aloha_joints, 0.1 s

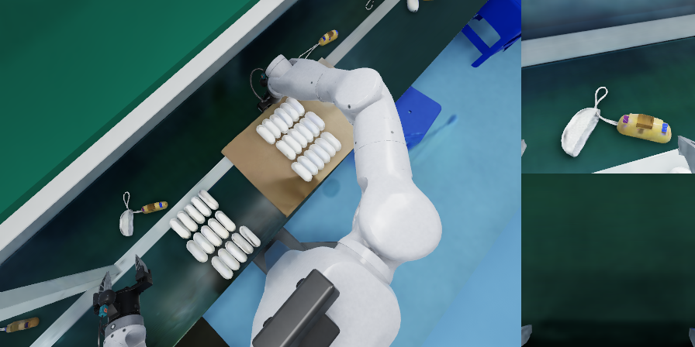R joints -17 -40 -28 -49 107 41 3, 482 -438 10, 19 -1 -98, -3 -100 1, 82. L joints 161 -30 -132 -134 -63 18 6, 363 294 227, 81 -22 -54, -27 -96 -1, 83. Camera 164 -44 927, 15 -16 -98, -73 -69 0
[2.810, -0.525, -2.306, -2.336, -1.107, 0.316, 0.109, 1.00, -0.302, -0.706, -0.487, -0.861, 1.867, 0.719, 0.047, 0.99]

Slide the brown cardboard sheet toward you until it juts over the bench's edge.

[2.810, -0.525, -2.306, -2.336, -1.107, 0.316, 0.109, 1.00, -0.295, -0.667, -0.485, -0.925, 1.874, 0.705, 0.016, 0.99]
